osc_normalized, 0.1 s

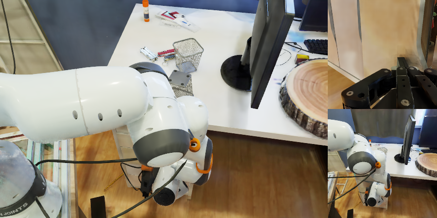R 424 241 -293, 28 69 -67, 25 62 75, 0. Camera 251 -308 745, 16 62 -77, 97 -25 0

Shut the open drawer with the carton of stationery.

[0.004, 0.002, -0.002, 0.000, 0.000, 0.000, 1.00]
